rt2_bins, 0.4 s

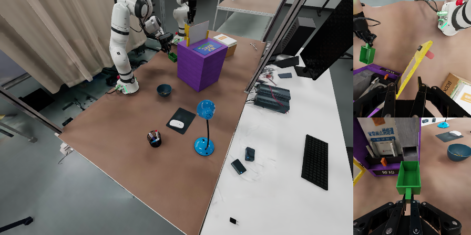R 125 -19 158, 63 -21 -74, -37 -93 -5, 13. L 237 232 398, 0 0 -100, 2 100 0, 45. Camera 856 -1144 861, -29 51 -81, 87 49 -1

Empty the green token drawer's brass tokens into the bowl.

0 152 117 127 127 125 129 255 128 128 128 128 128 128 129
